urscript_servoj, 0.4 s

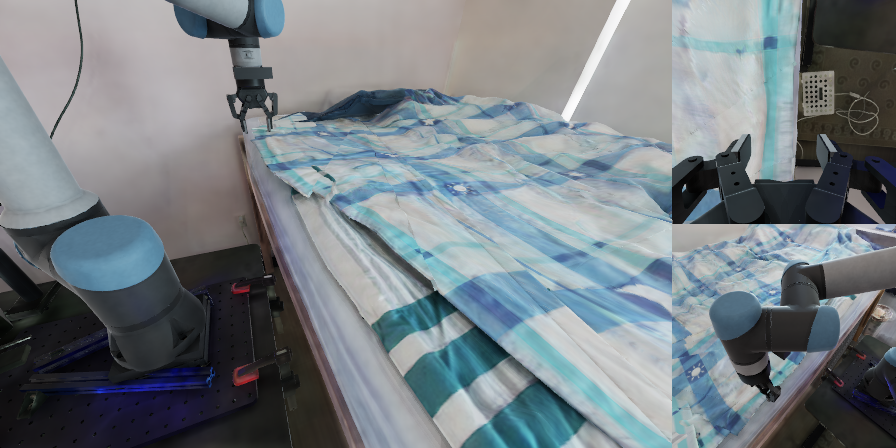R joints -136 -89 101 -101 -90 128, 434 -259 276, -1 1 -100, -9 100 1, 59. Camera -380 -212 466, 77 -29 -57, -34 -94 1
servoj([-2.3790, -1.5607, 1.7655, -1.7689, -1.5683, 2.2389])
rq_move(77)

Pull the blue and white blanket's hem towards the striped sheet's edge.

servoj([-2.3545, -1.6043, 1.5874, -1.5546, -1.5697, 2.2637])
rq_move(0)
